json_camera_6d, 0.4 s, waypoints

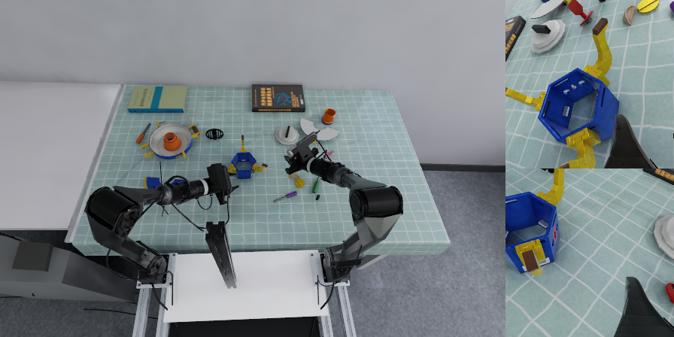R 144 -48 1020, -46 -27 84, 79 -56 25, 29. L -70 45 979, 68 -14 72, 23 97 -3, 37. Camera 968, 2 -52 -85
{"right": {"position": [0.144, -0.048, 1.020], "rotation": [-0.404, -0.780, -0.477, 0.788, -0.562, 0.251], "gripper": 0.029}, "left": {"position": [-0.070, 0.045, 0.979], "rotation": [0.697, -0.187, -0.693, 0.229, 0.973, -0.032], "gripper": 0.037}}

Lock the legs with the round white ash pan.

{"right": {"position": [0.176, -0.106, 1.055], "rotation": [-0.118, -0.963, -0.243, 0.991, -0.129, 0.030], "gripper": 0.030}, "left": {"position": [-0.070, 0.046, 0.979], "rotation": [0.697, -0.187, -0.692, 0.229, 0.973, -0.032], "gripper": 0.038}}
